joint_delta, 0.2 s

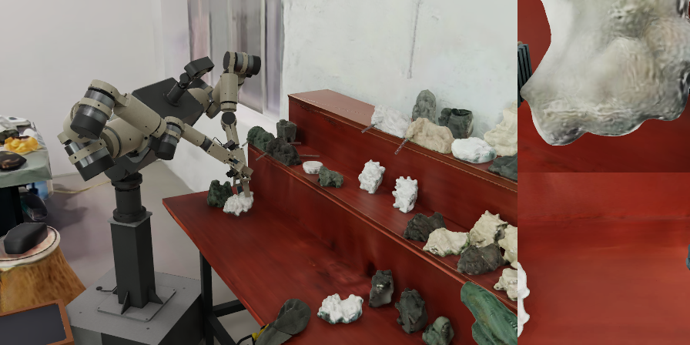R joints 71 55 126 114 -9 -8 -55, 422 -162 259, 49 63 -60, 74 -66 -9, 75. L joints -93 112 46 -112 -67 11 -17, 352 4 77, 35 -38 -86, -58 63 -52, 66. Camera 1038 -1740 861, -32 88 -34, 94 34 0

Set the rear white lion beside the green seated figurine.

R500500500500500500500501 L519496499502520516493459
